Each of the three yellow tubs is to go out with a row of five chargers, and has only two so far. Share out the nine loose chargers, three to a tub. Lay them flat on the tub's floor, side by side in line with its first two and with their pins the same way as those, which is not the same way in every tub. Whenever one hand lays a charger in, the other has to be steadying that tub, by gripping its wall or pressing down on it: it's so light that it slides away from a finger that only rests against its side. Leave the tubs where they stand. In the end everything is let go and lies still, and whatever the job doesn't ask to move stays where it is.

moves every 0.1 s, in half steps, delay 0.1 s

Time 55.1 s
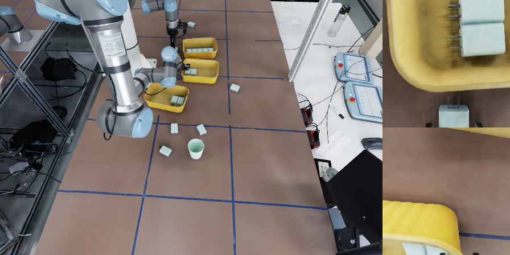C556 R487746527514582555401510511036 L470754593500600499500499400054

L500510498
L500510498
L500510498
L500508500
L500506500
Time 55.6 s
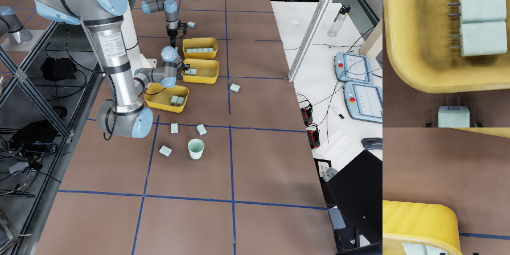C556 R487746527514582555401510511036 L470755593500600499500499400054

R500500498500500498464 L500502500502498500464
R500500498500500498464 L500500500502498500464
R500500498500500498464 L500500500502500500464
hold
R498500500500500500481 L500500498500500500473
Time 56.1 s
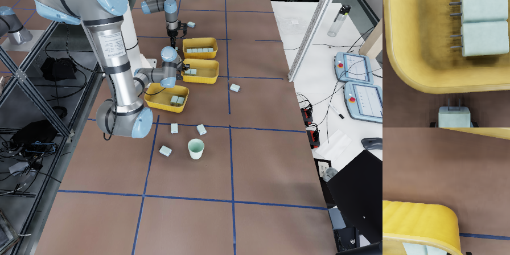C556 R487746527515582555401511511008 L470756593500600500501500400035

R498500500500500500492 L500500500500500500483
R498500500500500500492 L500500500498500500483
R498500500500500500492 L500490500500500500483
L500482500
L500460500
L500442502
L524416474
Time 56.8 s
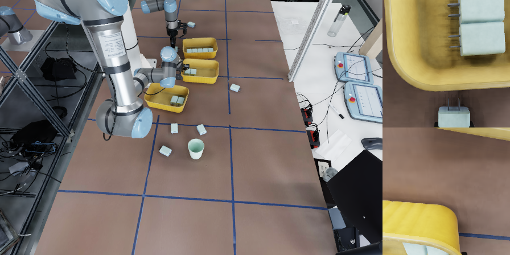C556 R487746527515582555401511511008 L470753592500600500501500400035

L547396447
L567382420
L582372401
L567400422
L569398418
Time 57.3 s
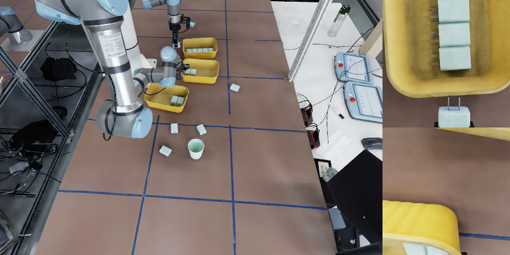C556 R487746527515582555401511511008 L478737582500600500501500400035

L573394413
L580384403498516500490
L588374394498534500490
L569402418498532500490
L549432445500560500490
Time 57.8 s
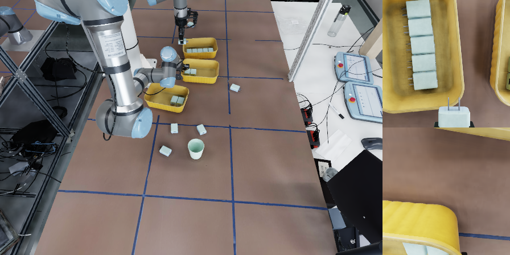C556 R487746527515582555401511511008 L489721569500600500493500400035

L528460470500584500490
L515480487500608500490
L508490494500626500490
L506496498500634500490
L504498500500638500490
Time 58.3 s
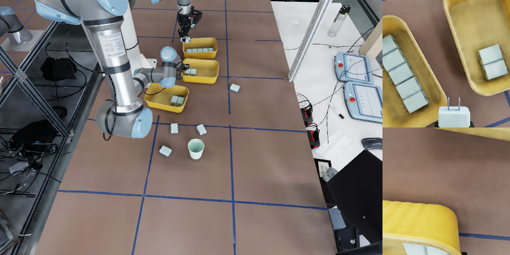C556 R487746527515582555401511511008 L492716565500600500445500416035

L504500500500606500490
L504500502500572500490
L504500502500542500490
L502500502500520500490
L502500500500510500490
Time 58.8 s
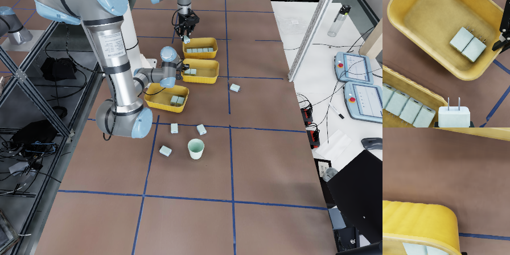C556 R487746527515582555401511511008 L492716564499600500415499448035

L508504494500508500490
L524520470500516500490
L548540439500530500490
L574560403500548500490
L598574374500564500490
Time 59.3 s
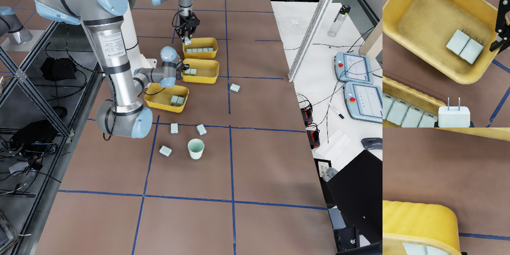C556 R487746527515582555401511511008 L496719560499600500410499457035

L615582355500574500490
L623580348500580500490
L619570354498578500490
L606556373498568500490
L582540403498552500490
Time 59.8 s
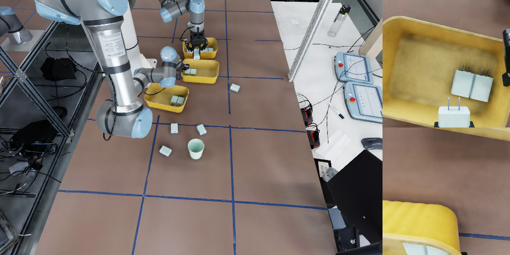C556 R487746527515582555401511511008 L513731539499600500400499496035

L554524437500534498490
L532514464500520498490
L517506481500510498490
L509502491
L506500496
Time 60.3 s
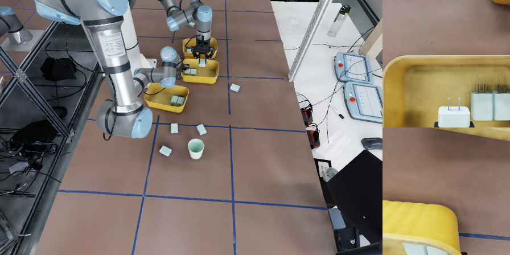C556 R487746527515582555401511511008 L519734531500600500401500512035

L504498498
hold
hold
hold
hold
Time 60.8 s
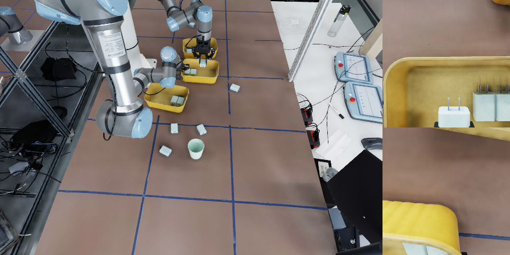C556 R487746527515582555401511511008 L520734531500600500401500512035

hold
L498512500
L498524500
L498534502
L496544502
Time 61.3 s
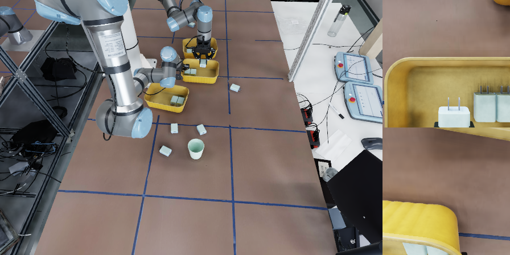C556 R487746527515582555401511511008 L520735530500600500401500511035

L494548504
L494552504500500502490
L494552504
L494552504
L492552504
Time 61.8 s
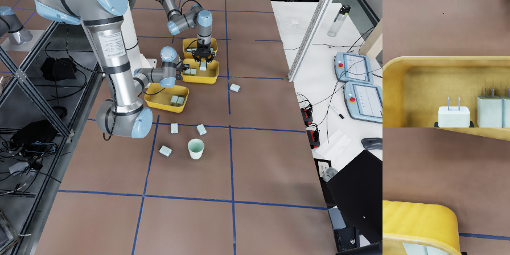C556 R487746527515582555401511511008 L520742531500600499401500511035

L492552504
L492554504
L492554504
L490550505
L490546505
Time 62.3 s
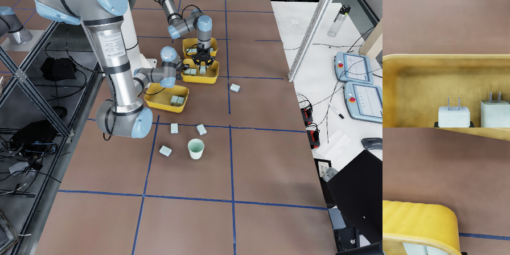C556 R487746527515582555401511511008 L520749531500600499401500511035

L490538505
L490532503
L490526503
L492520502
L492516502502500500514
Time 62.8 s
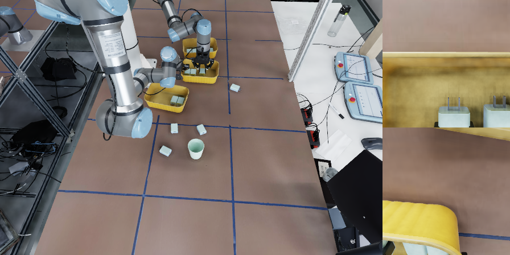C556 R487746527515582555401511511008 L519753531500600499401500511035

L494512502502500500508
L494508502502500500508
L494506502500500502508
L494494502500500502506
L494484500
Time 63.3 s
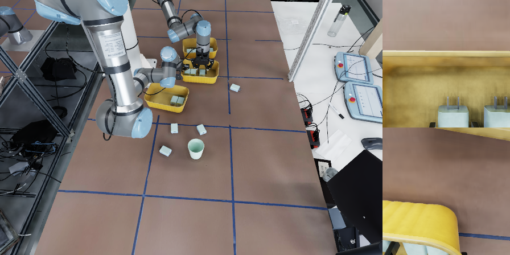C556 R487746527515582555401511511008 L519754531500600500401500510042

L496460502
L498436502
L500406502
L502382504
L498380534500500500536
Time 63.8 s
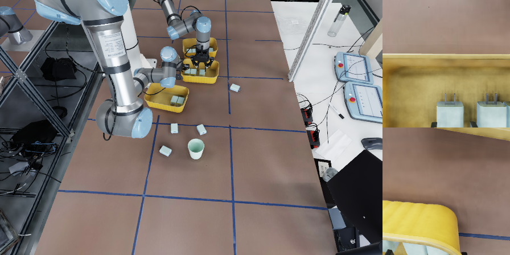C556 R487746527515582555401511511008 L518747531499600500401499510042

L496384566500500500536
L492392595500500500536
L489400615500500500536
L488404625500500500527
L486406631500500500513
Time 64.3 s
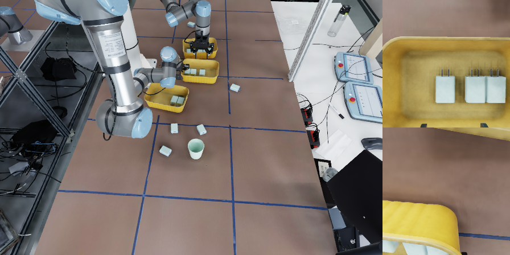C556 R487746527515582555401511511008 L517729542499600500401499510078

L486406633
L486406633
L488428601
L492450571
L496472540
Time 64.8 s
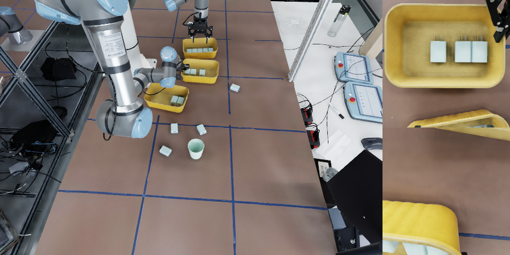C556 R487746527515582555401511511008 L515716560499600500401499510078

L499486522
L501492512
L500496506
hold
hold
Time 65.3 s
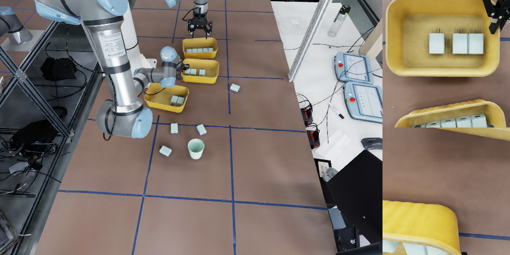C556 R487746527515582555401511511008 L514714563499600500401499510078

L500502496
L500502496
L500502496
L500502496
L500502496
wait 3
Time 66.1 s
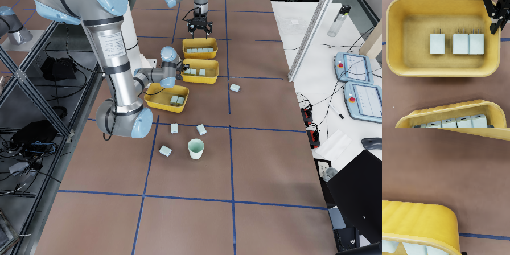C556 R487746527515582555401511511008 L515714563499600500401499510078

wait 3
L503506510500502500500
L510524537500506500500
L519552581500510500500
L527582637500516500500
L532608696502522498500
L530624751502526498500
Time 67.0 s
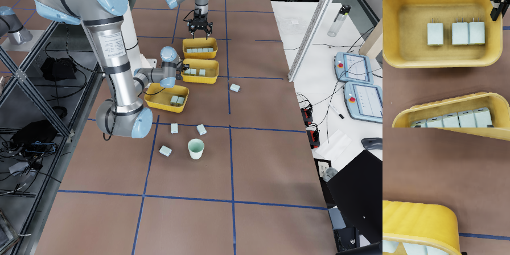C556 R487746527515582555401511511008 L516722573499600500401499515078

L521598709502522500500
L511596744500524500500
L497590775500528500500
L494568725500522500500
L478564758500526500500
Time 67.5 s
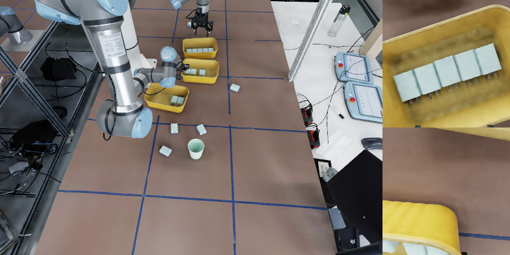C556 R487746527515582555401511511008 L519737610499600500404499528078

L461552779500526500500
L466538725500522500500
L451528744500524500500
L439514742500524500500
L429506739500524500500
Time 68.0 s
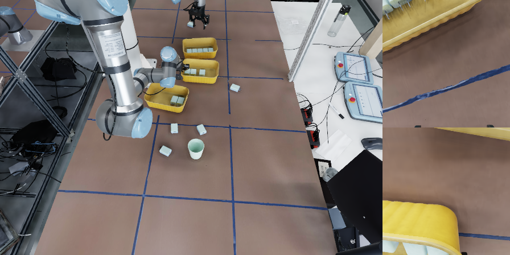C556 R487746527515582555401511511008 L513744645499600500409499540078

L427498717500520500500
L438494668500516500500
L457492613500510500500
L474494568
L486496537
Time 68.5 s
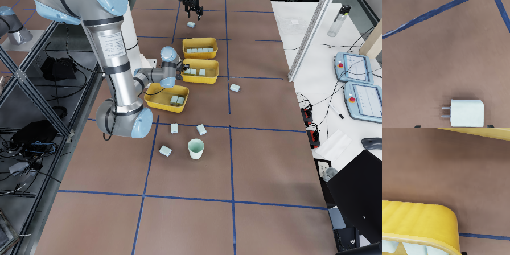C556 R487746527515582555401511511008 L505744671499600500412499548078

L495498518
L499498510
L500500506
L500500506
hold
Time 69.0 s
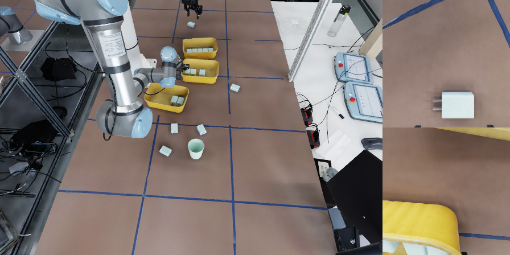C556 R487746527515582555401511511008 L504744674499600500413499549078

hold
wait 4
L496508492
L493518486
L491528483
L489534479
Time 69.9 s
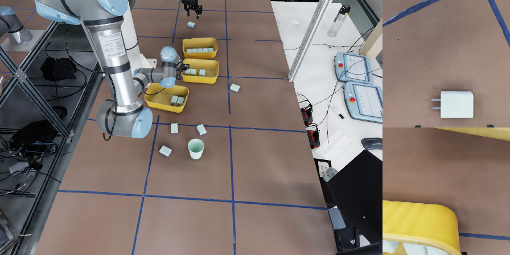C556 R487746527515582555401511511008 L503745674499600500413499549078

L489540479
L489542481
L491544485
L493546488
L497542490
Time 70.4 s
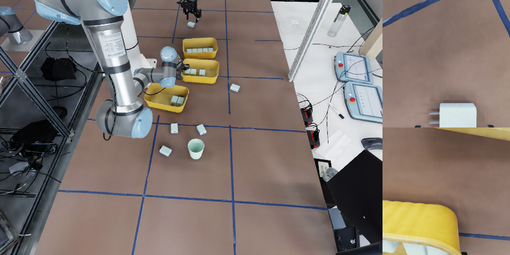C556 R487746527515582555401511511008 L502751671499600500413499549078

L498540494
L500534494
L500528496
L500520496
L500516496
